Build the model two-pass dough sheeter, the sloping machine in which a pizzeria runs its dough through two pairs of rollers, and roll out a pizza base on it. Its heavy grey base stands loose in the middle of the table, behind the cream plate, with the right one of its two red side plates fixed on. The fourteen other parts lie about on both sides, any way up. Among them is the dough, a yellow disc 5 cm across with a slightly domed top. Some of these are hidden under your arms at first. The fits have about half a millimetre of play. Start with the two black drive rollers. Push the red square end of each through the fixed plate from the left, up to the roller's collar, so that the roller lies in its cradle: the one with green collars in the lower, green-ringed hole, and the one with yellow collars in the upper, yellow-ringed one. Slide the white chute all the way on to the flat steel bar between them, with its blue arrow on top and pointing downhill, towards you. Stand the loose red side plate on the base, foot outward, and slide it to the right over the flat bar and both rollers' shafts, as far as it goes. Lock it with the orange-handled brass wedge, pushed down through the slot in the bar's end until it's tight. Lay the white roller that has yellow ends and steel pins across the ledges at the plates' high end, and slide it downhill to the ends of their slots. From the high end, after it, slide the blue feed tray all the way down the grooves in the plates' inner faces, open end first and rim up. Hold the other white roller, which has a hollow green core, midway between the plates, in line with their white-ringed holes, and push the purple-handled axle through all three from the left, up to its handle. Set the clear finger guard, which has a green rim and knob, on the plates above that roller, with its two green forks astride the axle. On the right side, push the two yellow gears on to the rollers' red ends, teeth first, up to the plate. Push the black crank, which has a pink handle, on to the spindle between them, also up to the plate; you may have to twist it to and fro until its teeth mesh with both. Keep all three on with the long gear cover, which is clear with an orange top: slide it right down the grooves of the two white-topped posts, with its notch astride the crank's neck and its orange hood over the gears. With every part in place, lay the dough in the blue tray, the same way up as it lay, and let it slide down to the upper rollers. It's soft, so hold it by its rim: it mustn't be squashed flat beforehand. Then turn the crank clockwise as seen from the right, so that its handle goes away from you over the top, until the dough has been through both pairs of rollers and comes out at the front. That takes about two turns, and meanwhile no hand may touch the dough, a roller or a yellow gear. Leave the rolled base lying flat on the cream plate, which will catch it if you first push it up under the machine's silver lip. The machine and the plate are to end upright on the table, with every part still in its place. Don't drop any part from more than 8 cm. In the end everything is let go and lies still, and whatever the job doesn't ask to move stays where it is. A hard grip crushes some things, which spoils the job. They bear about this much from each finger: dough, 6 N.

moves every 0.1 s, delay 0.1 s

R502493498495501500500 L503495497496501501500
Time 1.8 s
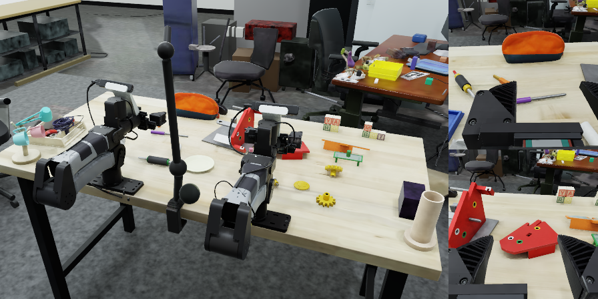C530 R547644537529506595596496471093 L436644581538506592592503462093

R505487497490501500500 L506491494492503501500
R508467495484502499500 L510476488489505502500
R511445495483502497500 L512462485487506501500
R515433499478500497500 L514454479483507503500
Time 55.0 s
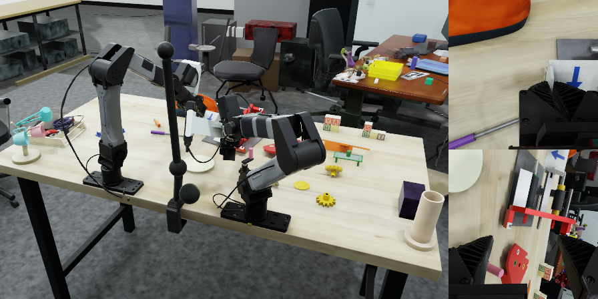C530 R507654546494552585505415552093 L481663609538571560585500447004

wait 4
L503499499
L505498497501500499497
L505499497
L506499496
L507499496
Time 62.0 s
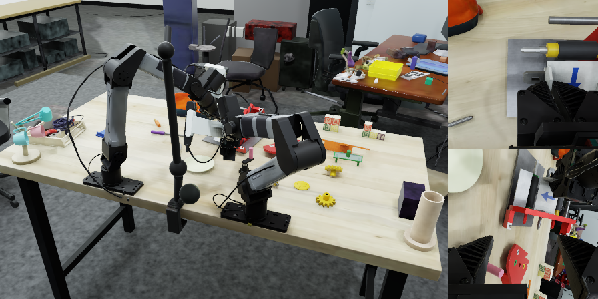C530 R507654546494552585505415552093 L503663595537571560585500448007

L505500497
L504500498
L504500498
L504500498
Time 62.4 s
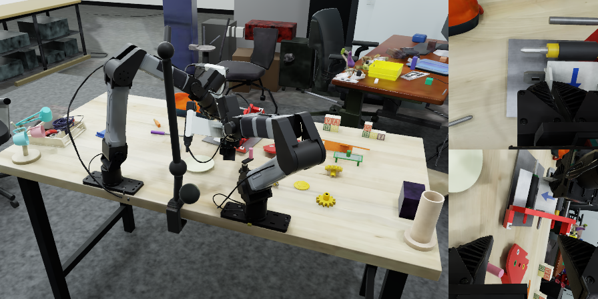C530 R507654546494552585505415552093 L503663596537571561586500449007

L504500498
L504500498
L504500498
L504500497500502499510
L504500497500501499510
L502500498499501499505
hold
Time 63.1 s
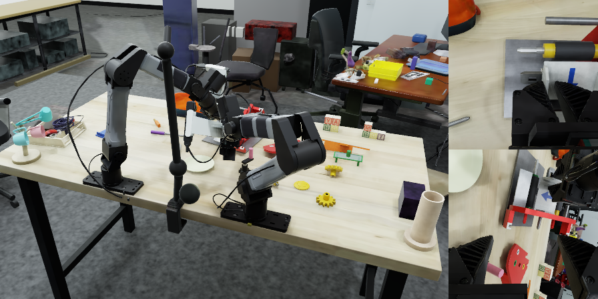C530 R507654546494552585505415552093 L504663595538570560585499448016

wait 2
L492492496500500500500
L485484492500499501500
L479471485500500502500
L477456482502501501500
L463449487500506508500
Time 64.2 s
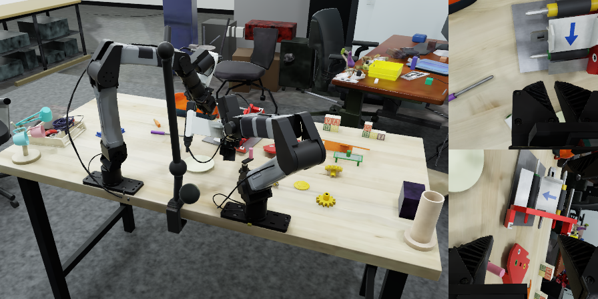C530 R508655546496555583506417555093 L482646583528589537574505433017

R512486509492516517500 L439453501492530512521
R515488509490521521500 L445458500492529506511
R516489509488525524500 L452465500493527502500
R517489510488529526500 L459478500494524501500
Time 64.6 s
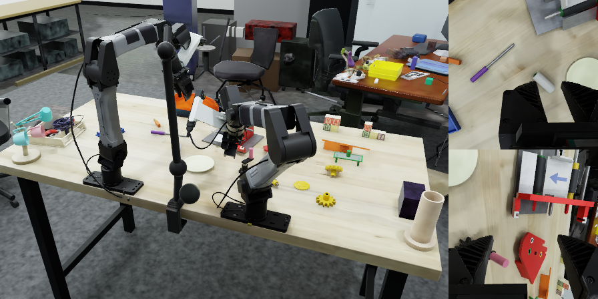C530 R514654547503566575529428563093 L463631582528595517556498417037

R518489511488532527500 L464483499494522500500
R518490511489534527500 L470486500497518499500
R518492511489536526500 L474489501498515499500
R518493510490537525500 L482495501500511500500
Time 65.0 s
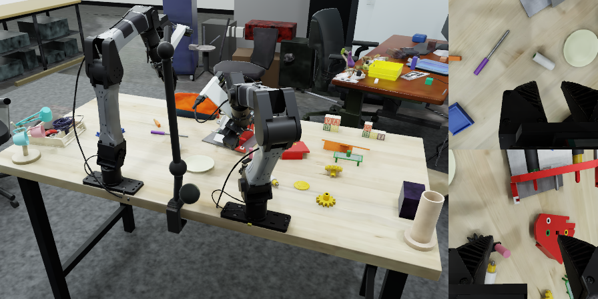C530 R522653549511579560564448557093 L455625581533594505542490410037

R518494511490538524500 L486499501500507502500
R518496511491539523500 L489501501500505504500
R518497511491540521500 L487502501499502505500
R518499510491541520500 L489501502499501504500
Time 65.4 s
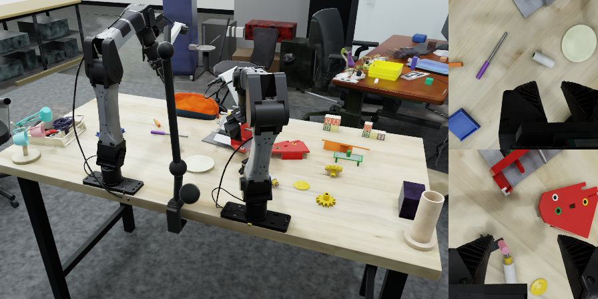C530 R529653550515589542590470531093 L454624581535594503536490407037

R518500511492541518500 L491501502499500504500
R519502511492542517500 L493501502499499504500
R519503510491543516500 L495500501499499503500
R519506510491543514500 L496500501
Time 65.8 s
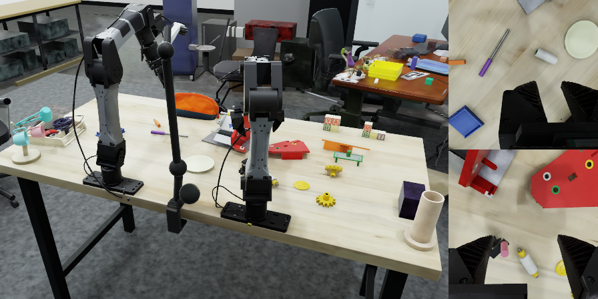C530 R535655552514596524599487494093 L452624581533594504535492407037

R518508510492543512500 L498500500
R518510509491543510500
R519512508491544509500
R519514509490544508500
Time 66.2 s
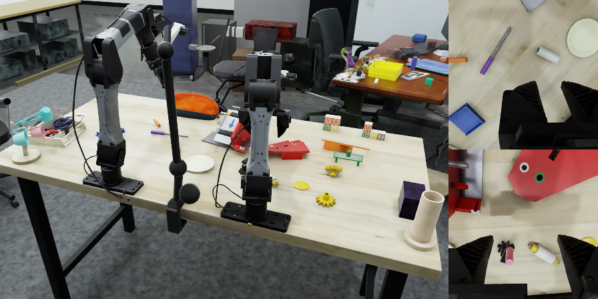C530 R541658554511599506589493454093 L452625581532595504536492407037

R519516508489544507500
R519517508489543505500
R518518508489543504500
R516517508490539503500
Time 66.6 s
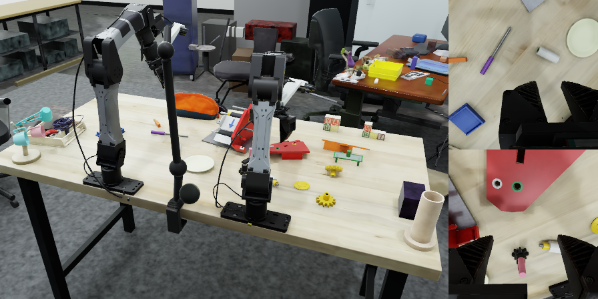C530 R547664556504599489563489423093 L452625581532595504536492407037

R515516509491536502500
R507519513493528501500
R500522518495520501500
R495522517497512501500
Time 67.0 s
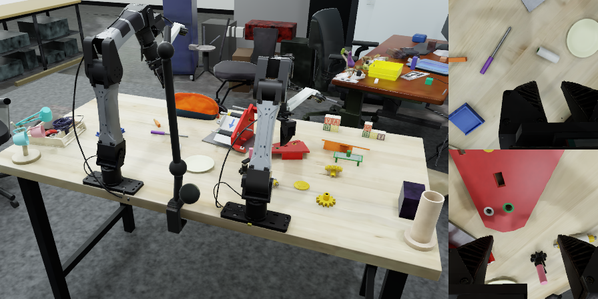C530 R550670560498598481538483409093 L452625581532595504536492407037

R493520515498508500500
R495513510499504500500
R496507508
R499504506
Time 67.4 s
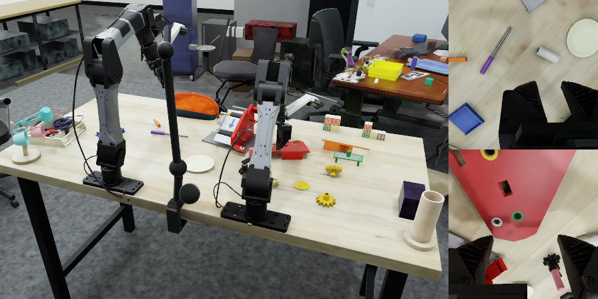C530 R548674562496598478533481407093 L452625581532595504536492407037

R500503505
R500504505
R500504504
R500504503
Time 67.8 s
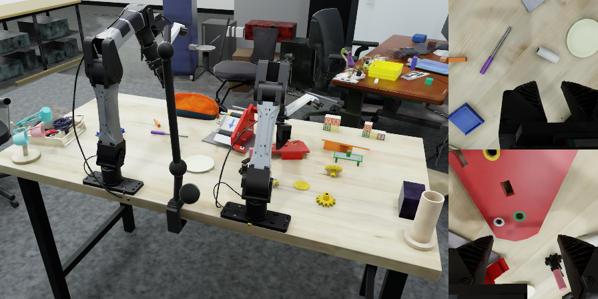C530 R548674563496598479532481407093 L452625581532595504536492407037

R500503502
R500501502
hold
hold
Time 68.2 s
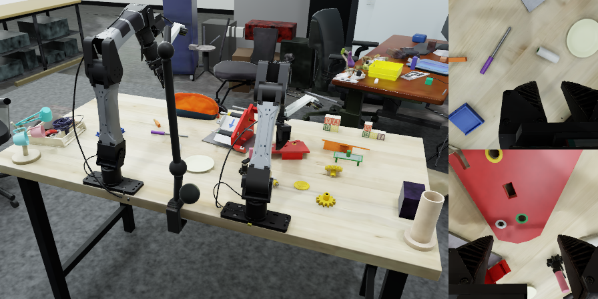C530 R548675563496598478532481407093 L452625581532595504536492407037

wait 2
R500502502 L500500499500500500500
R500504504
R500504504
R500505504
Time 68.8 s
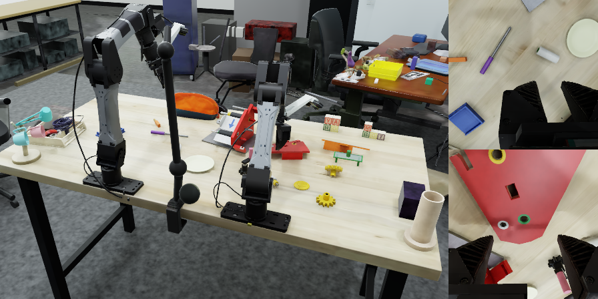C530 R548675564496598478532481407093 L452625581532595504536492407037

R500505505
R499507503
R499508501
R499506498
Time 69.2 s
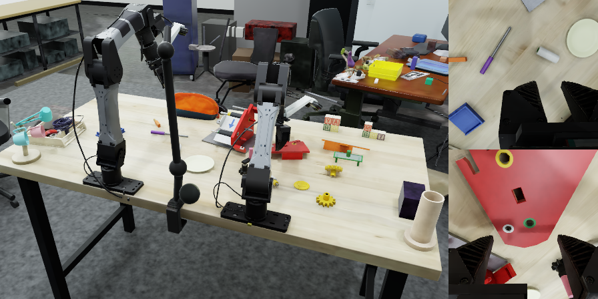C530 R548677566497598480532482407093 L452624581532595504536492407037

R499508494
R498511492
R498511490
R498512488496500501500
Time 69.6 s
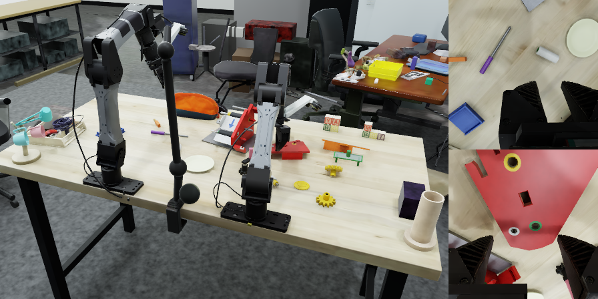C530 R548678568497598482532484407093 L452625581532595504537492407037

R498514487496500501500
R500500500500500500500
R500500500
hold
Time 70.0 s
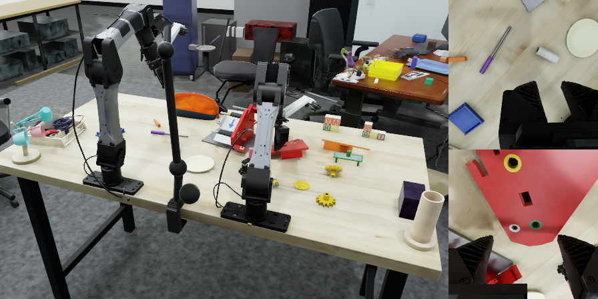C530 R548677569497599483532485406093 L452625581532595504537492407037

R501502498
R501501497
R501501497
R501501498
R501501494498499499500
R501500492497498499500
R501499490496498499500
R501499488495497498500
R501498486494497498500
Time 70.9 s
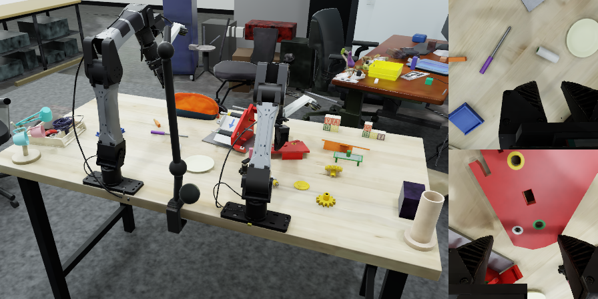C530 R548677568497598482532484407093 L452625581532595504537492407037

R501498486494497498500
R502498489496497498500
R503499493497497498500
R503499493498497498500
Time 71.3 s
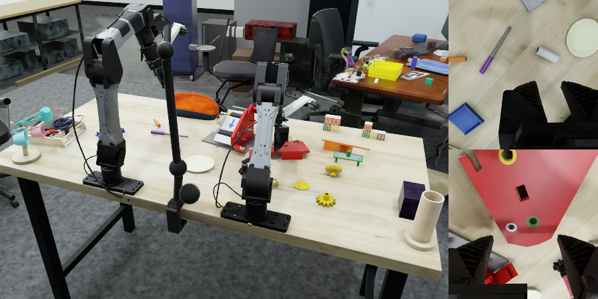C530 R547677566497598479532481407093 L452625581532595504537492407037

R503499493498497498500
R502499493498498499500
R502499493498498499500
R502499494498498499500
R501499494
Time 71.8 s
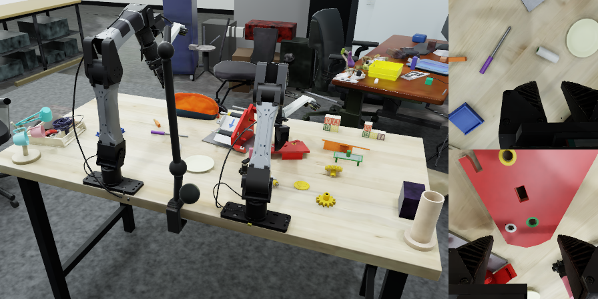C530 R548677566498598479534480408093 L452625581532595504537492407037

R501499495
R500499496
R500498498
R500498500
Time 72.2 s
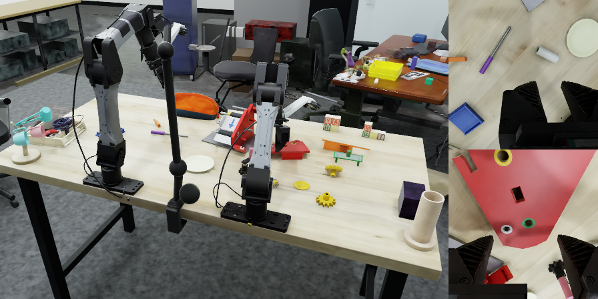C530 R548678564499597477535478409093 L452625581532595504537492407037

R500497501
R500497501
R500497501
R500497501
R500498501
R500498501
R500498501
R500498501
R500498501
R500498501
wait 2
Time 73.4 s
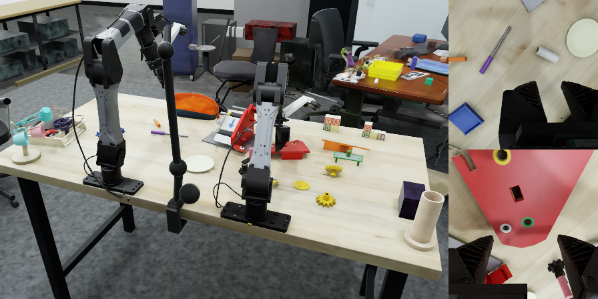C530 R548677564499597477535479409093 L452625581532595504537492407037

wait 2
R500503501
R500506501501501501500
R500508501
R501509501
R501508501501501502500
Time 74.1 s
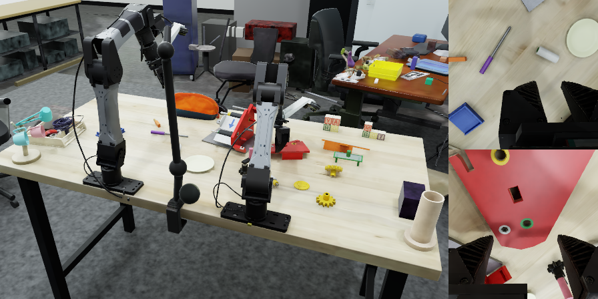C530 R548678564499597477535478409093 L452625581532595504537492407037

R501509501
R501510500501502502500
R500508501
R500505500
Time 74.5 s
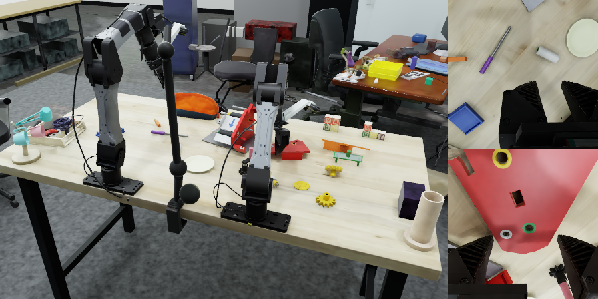C530 R548681564499597477535479409093 L452625581532595504537492407037

R500502501
R500502502
R500502502
R501502502
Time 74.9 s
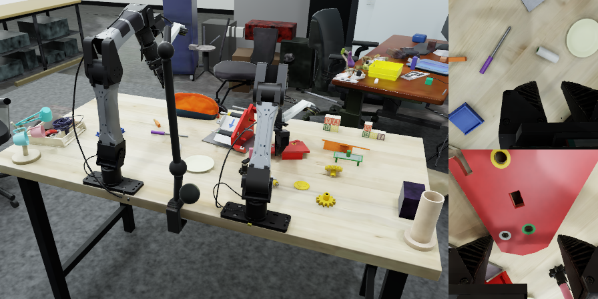C530 R548681564499597477535479409093 L452625581532595504537492407037

hold
hold
hold
hold
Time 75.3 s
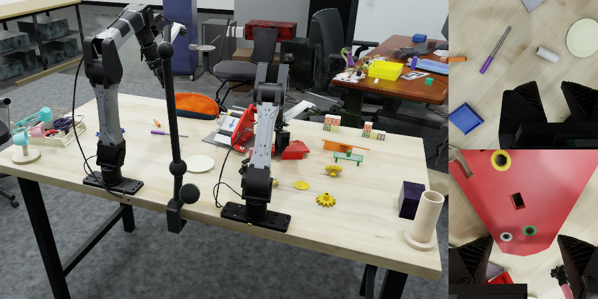C530 R548681564497597478534480408093 L452625581532595504537492407037

hold
hold
R500500500500500500460
R500500500500500500460
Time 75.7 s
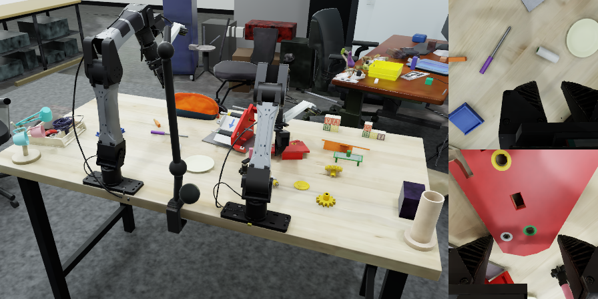C530 R548681564497598478534480408086 L452625581532595504537492407037

R500500500500500500460
R500500500500500500460
R500500500500500500460
hold
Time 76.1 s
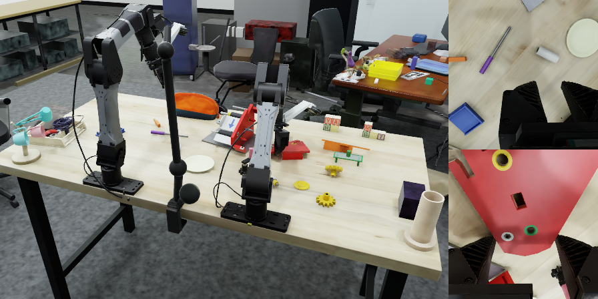C530 R548681564497598478534480408086 L452625581532595504537492407037

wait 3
R500496499504500500490
R501492499508500500490
R502487498512500501490
R503484497513500501490
R503481496514499500490
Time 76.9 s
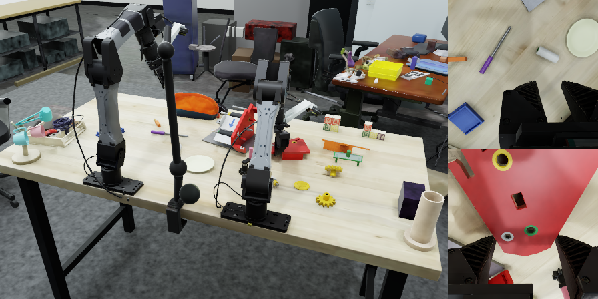C530 R548680563496599489532491406086 L452625581532595504537492407037

R503478497515499500490
R502482499511498500490
R502487501506498499490
R501493503503498499490
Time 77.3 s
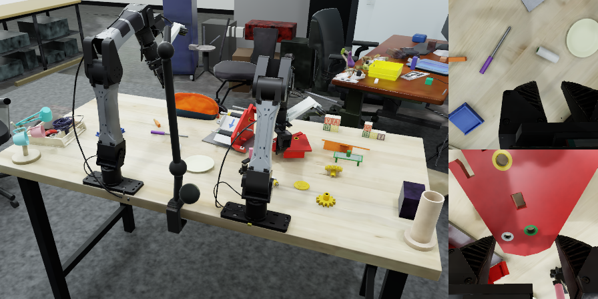C530 R549676562495600501532502405086 L452625581532595504537492407037

R501496502
R501496503
R501495503
R501495503
